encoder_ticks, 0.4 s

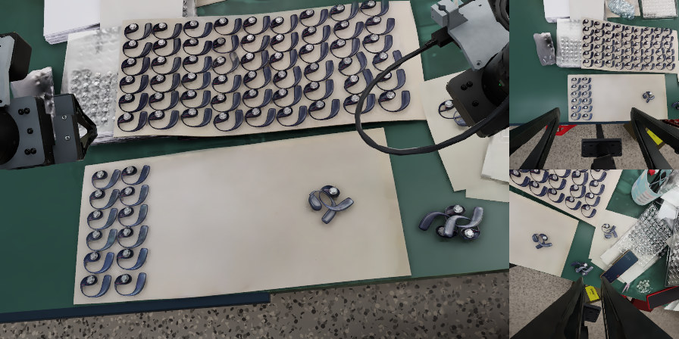R joints 11 81 85 -79 1 -13, 278 -198 226, 25 3 -97, 39 -92 7, 26. L joints 13 76 97 -84 7 12, 270 292 311, 47 -2 -88, -1 -100 2, 98. Camera 7 -22 732, 41 16 -90, -4 -98 -20
2175,2975,3016,1148,2058,1904,26,2198,2918,3155,1092,2129,2179,98

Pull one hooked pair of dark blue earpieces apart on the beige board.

2289,3052,2976,1196,2056,1884,25,2198,2918,3155,1092,2129,2179,98
